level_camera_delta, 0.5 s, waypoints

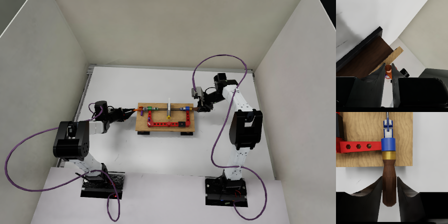R 171 885 494, -71 71 2, 3 1 100, 26. L -203 911 495, 57 52 64, -16 -69 71, 10. Camera 984, 0 88 47, 100 0 0

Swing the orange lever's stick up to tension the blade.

R497500500500500500488 L488503494495496535490
